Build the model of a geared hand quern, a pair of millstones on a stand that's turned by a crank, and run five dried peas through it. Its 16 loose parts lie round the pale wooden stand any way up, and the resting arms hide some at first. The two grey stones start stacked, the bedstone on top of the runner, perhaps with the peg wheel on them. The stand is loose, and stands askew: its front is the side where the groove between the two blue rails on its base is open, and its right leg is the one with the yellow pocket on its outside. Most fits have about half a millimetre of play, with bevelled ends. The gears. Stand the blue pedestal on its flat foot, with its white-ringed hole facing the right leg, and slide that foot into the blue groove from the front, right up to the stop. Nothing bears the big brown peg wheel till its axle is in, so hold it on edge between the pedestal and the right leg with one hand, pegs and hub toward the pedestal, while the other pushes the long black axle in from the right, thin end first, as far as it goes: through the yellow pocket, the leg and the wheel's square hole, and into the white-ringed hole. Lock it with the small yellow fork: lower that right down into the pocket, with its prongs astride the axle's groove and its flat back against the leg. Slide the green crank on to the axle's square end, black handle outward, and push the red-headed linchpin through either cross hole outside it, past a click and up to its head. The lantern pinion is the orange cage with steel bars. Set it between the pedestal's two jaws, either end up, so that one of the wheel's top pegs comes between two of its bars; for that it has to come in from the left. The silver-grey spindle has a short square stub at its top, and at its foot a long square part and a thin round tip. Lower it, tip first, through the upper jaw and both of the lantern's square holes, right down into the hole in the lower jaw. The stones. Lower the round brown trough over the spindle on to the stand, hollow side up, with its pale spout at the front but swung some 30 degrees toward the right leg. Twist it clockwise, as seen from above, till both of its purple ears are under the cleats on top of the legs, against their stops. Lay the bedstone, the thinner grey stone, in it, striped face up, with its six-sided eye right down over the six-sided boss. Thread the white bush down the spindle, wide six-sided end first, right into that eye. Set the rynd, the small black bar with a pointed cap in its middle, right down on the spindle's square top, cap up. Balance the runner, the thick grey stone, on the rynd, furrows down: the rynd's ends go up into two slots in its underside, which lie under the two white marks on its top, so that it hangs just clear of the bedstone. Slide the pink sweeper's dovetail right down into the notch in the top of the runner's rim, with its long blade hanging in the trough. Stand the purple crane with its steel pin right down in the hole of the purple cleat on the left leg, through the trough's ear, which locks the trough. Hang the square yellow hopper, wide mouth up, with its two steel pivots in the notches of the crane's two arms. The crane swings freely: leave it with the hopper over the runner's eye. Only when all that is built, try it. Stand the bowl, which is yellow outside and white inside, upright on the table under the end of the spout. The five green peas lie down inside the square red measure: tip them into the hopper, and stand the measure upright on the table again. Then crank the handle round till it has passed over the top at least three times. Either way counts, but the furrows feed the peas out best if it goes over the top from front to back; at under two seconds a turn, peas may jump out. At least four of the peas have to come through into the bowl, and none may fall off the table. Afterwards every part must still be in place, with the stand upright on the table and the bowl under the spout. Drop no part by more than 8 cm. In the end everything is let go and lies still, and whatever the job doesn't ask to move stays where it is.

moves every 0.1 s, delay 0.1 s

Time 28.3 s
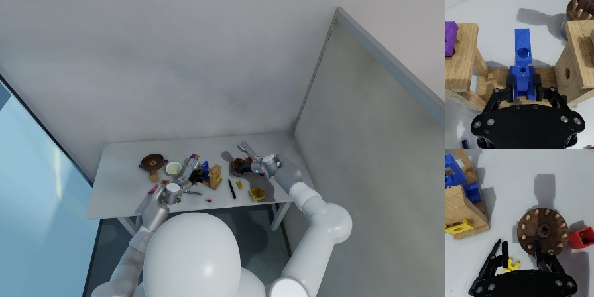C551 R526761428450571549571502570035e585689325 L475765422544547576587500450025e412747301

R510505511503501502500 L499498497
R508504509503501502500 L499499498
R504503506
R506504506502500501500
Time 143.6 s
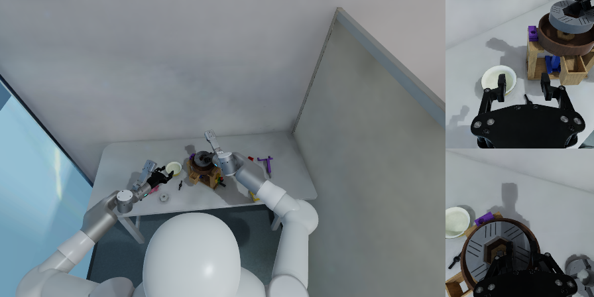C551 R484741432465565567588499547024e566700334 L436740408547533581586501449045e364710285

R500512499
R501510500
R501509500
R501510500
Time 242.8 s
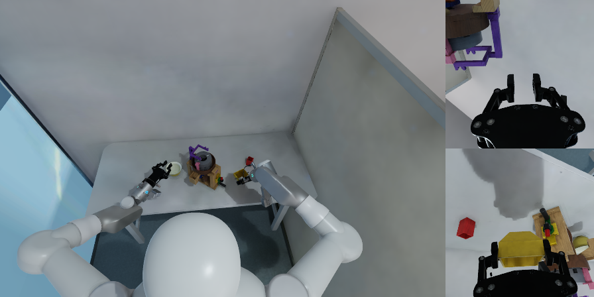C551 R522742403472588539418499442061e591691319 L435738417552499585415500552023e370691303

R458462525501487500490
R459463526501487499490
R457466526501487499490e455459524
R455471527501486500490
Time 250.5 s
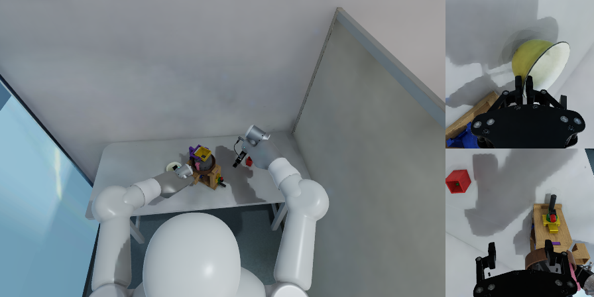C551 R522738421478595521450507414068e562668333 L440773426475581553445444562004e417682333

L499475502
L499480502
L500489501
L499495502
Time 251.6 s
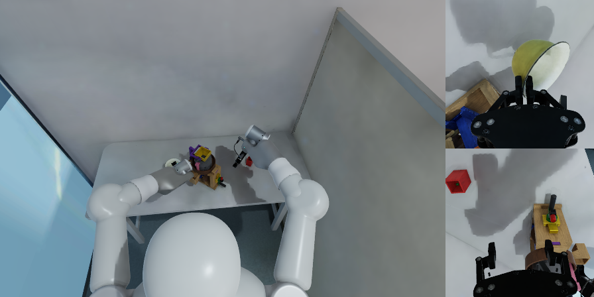C551 R522738421478595521450507414068e562668333 L441766425476580555447442562004e413677331

L519508467502512501497
L527510455503517501497
L532511447502519500497
L535512446502520500497
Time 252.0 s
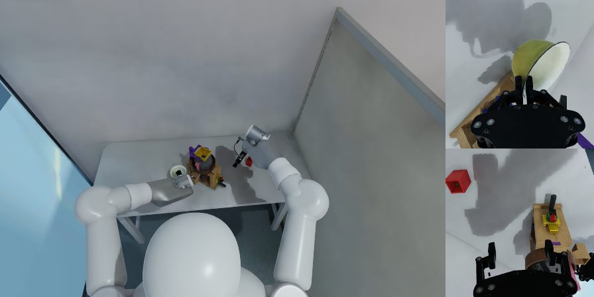C551 R522738421478595521450507414068e562668333 L453769407489577563464438570004e407675329

L536511458501517500497
L535511468499514500497
L528508488499510500497
L520509500499505500497
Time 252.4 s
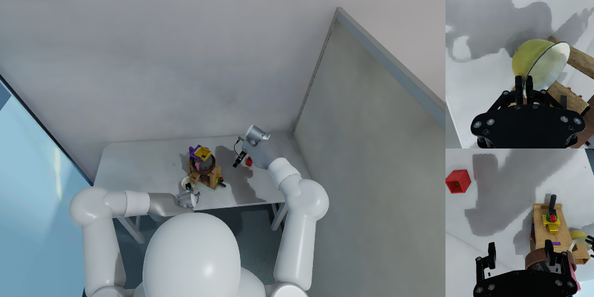C551 R522738421478595521450507414068e562668333 L465773398501578563476439575004e406675329

L509506505
L505506502
L502503501e498507501
L501502500e497506500
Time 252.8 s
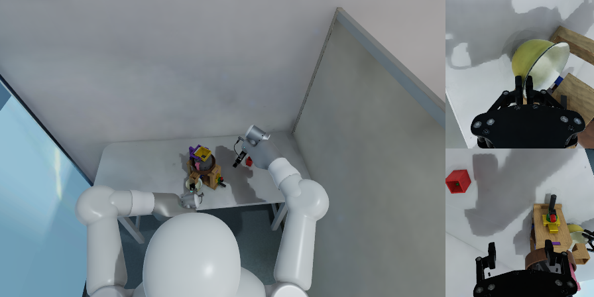C551 R522738421478595521450507414068e562668333 L467774399501577564477438575004e408677330

L501501499
hold
hold
L500501499499500500514
L500501499499500500509
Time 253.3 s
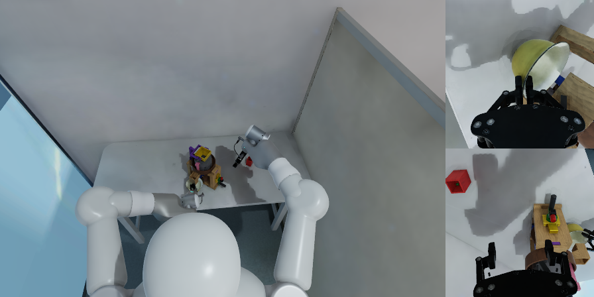C551 R522738421478595521450507414068e562668333 L467775399501578563477439576009e408678330

L500500500500500500506
hold
hold
hold
R502503502501504501480 L500498498
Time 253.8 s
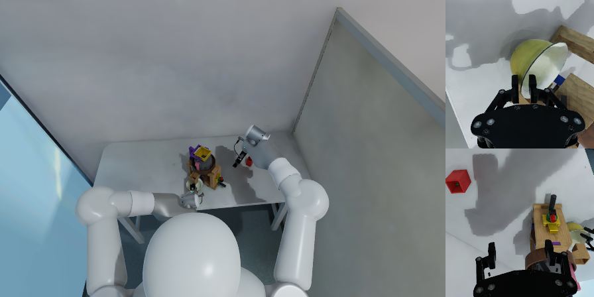C551 R522738421478595521450507414068e563669333 L467775399501577563477439576013e407677330

R504506504503508501480 L500495496
R505511505505513503486 L498486490
R505514506506516504500 L495478486500502499500
R505516506506517504500 L487465486500505497500
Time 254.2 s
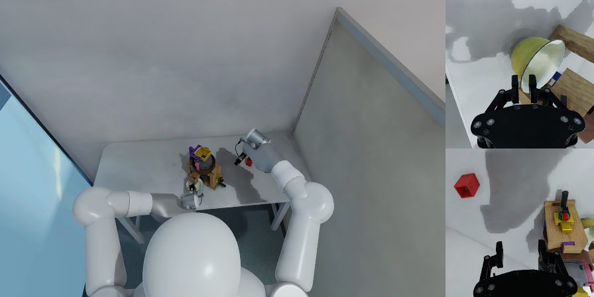C551 R524741425480593532434512426049e568673332 L466770395502578563478439576013e403673327

R504516506506517504500 L478457487499507496500
R504516505506516504500 L469450494499509495500
R504515505506515503500e511514497 L464448499499511495500
R505516506506517504500e508513497 L460446504500511495500
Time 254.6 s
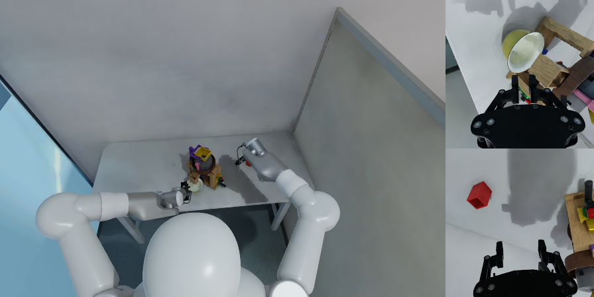C551 R527748429486587547415514449049e575683331 L455749391519579558487443581013e386662312

R509517509508520503500 L460447506500510494500e453495451
R509522510509522504500 L460447507499510494500e457507455
R508523510509523505500 L461448507499510493500
R509524510509526505500 L463449508500510493500
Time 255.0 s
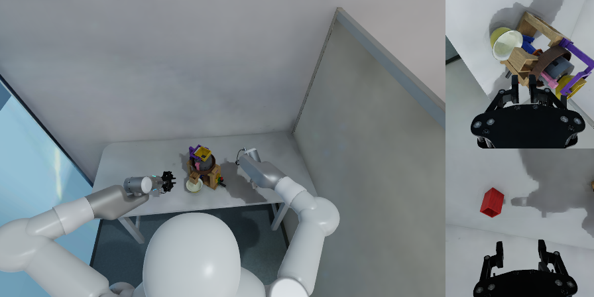C551 R532756435501578562402514483049e575692331 L440729392536578551498446584013e373659295

R509525511510527505500 L464454506499509494500
R507526510510525505500 L472466505500506496500
R511526510510526505500 L481477504501504498500e493508493
R510523510509525505500 L492490501e496508498
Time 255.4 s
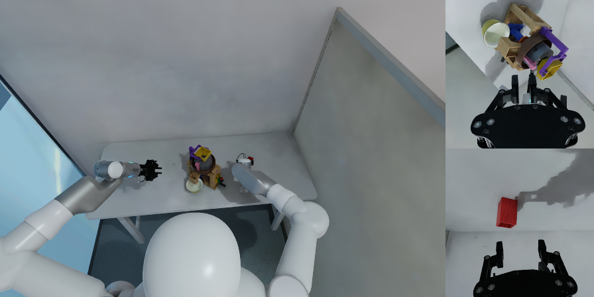C551 R536765441521568570403506523049e569702332 L431716393544576548503446584013e368660289

R508523509508523504500 L498497502
R507516507506517503500
R504512504504511502500
R504505502502506501500
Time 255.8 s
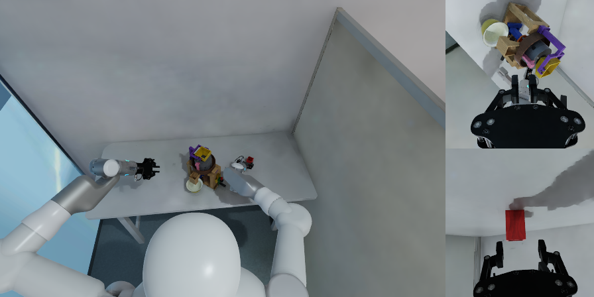C551 R538770443533564570410499543049e561707333 L431716393544576548503446584013e367661288

R501502500
hold
hold
hold
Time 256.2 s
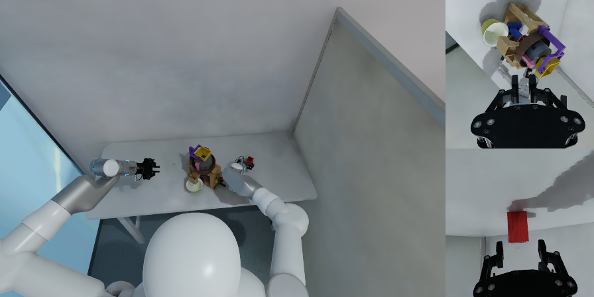C551 R539771444534564569411499545049e559708334 L431716393544576548503446584013e367661288

hold
R502501502
R504503505499499500500
R506507508
R508509511
R507510510
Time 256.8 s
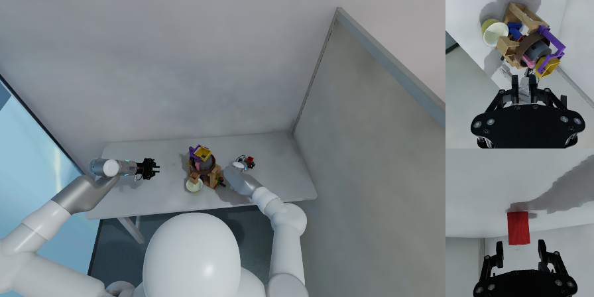C551 R541773447533564569410498544049e556709334 L431716393544576548503446584013e367662288

R507509507
R505507504
R503505503
R500503501499499499460
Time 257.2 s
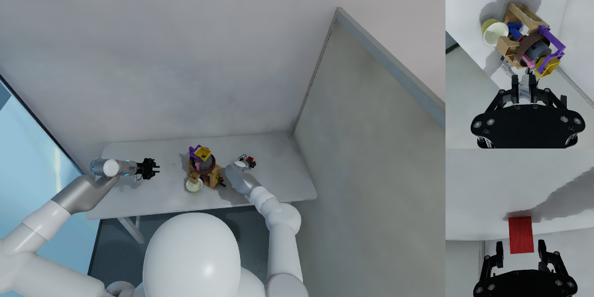C551 R542776449533564569410499544043e552710334 L431716393544576548503446584013e367662288

R500501500499499499460
R500500500500500500464
R500500500500500500469
R500500500500500500469
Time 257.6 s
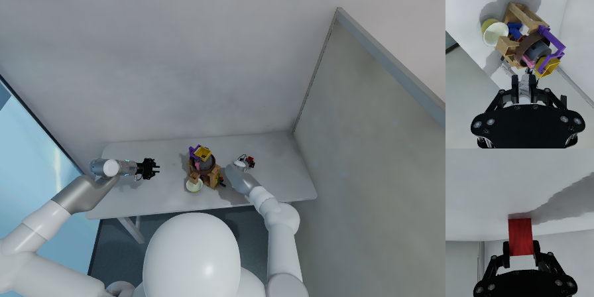C551 R542776449533565569410499544032e552710334 L431716393544576548503446584013e367662288

R500500500500500500469
R500497500
R500494500
R500484500
R501476500
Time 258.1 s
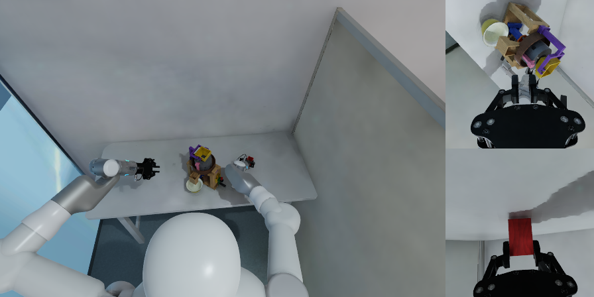C551 R542772449534565568410500544032e554708335 L431716393544576548503446584013e367662288

R500476502
R499481501
R499490500
R500496501
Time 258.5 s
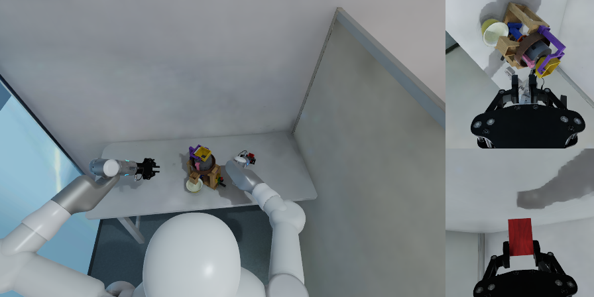C551 R542766449533565569410500544032e556705335 L431716393544576548503446584013e367662288

hold
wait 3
R496491498499500503490
R492484496498500506490
R483468494497500510490
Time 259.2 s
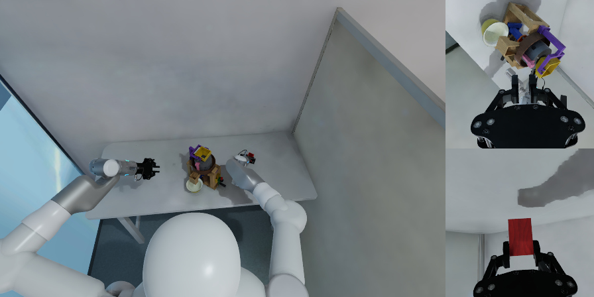C551 R541763448531567567410497544032e558703335 L431716393544576548503446584013e367662288

R475459490496500514490
R467450490498500516490
R465450488498500516490
R460452487498499516490
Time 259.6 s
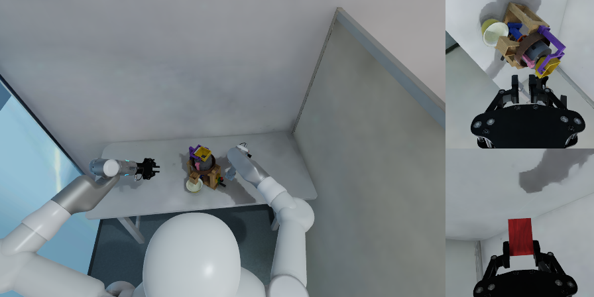C551 R528746443515577562413480546032e562697335 L431716393544576548503446584013e367662288

R459453487498499515490
R458455486498500515490
R455456486498500515490e495478502
R453458485498500515490e494477502
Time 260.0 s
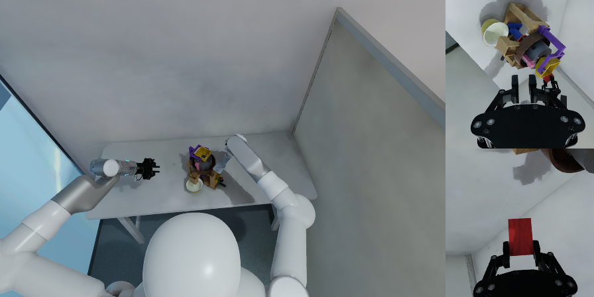C551 R510729436496581558420463547032e561691336 L431716393544576548503446584013e367662288

R455459486499500513490
R452464485498500514490
R449466484497500516490
R447473485497501516490e486484502
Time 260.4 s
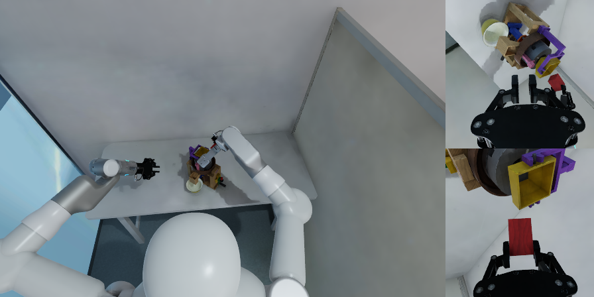C551 R488712428476581554432447550032e555684337 L431716393544576548503446584013e367662288

R447480486496502516490e484484502
R453496490495503513490
R457511492494504512490
R472519495495504508490
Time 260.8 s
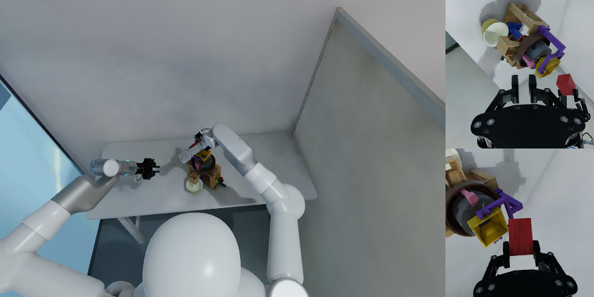C551 R470710424464579550444439556032e550682338 L431716393544576548503446584013e367662288

R485519497496503505490e496502501
R494511499498502502490e500497500
R502504502
R502500502
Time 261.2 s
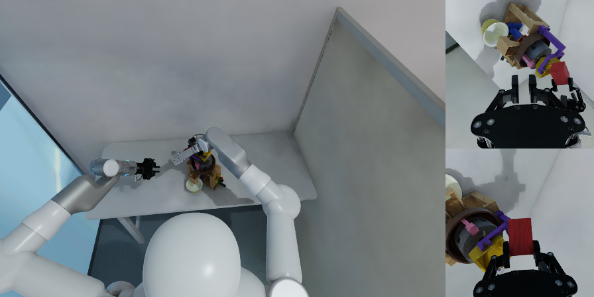C551 R466715422462579548448439559032e547683338 L431716393544576548503446584013e367662288

hold
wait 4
R501501500499500503490
R503501501499499507490
R506504501497499513490
